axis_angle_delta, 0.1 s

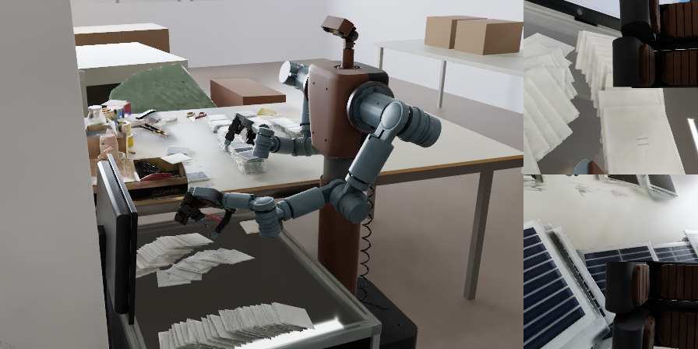R 280 -425 156, 56 -2 -83, 47 83 29, 145, tips -79 -43 124, -125 -204 91, -100 -217 86, -14 -81 62, 5 -92 53. L 565 124 53, 43 34 -84, 72 -69 9, 113, tips -78 58 117, -104 185 107, -79 196 104, -12 83 61, 8 92 53. Camera 942 1738 838, -32 -88 -34, -94 34 0

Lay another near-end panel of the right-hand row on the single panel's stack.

right rotation: -0.22 -0.97 -0.09 0.1; gripper: 14.4; middle: 0.0 0.0 0.0; little: 0.0 0.0 0.0
left position: 0.4 0.1 -0.1; rotation: -0.01 -0.04 1.00 0.4; gripper: 11.6; thumb: 0.0 0.0 0.0; index: 0.0 0.0 0.0; middle: 0.0 0.0 0.0; ring: 0.0 0.0 0.0; little: 0.0 0.0 0.0
